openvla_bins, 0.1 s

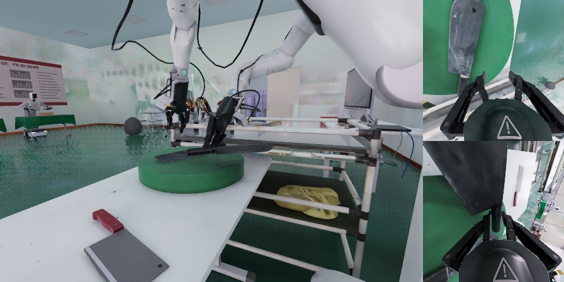R -13 28 749, -40 81 -42, -44 -58 -69, 31. L -168 -61 929, -18 78 59, -83 -45 34, 65. Camera 306, -2 -98 -19

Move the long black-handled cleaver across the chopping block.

133 126 126 122 138 121 0 128 128 128 128 128 128 168
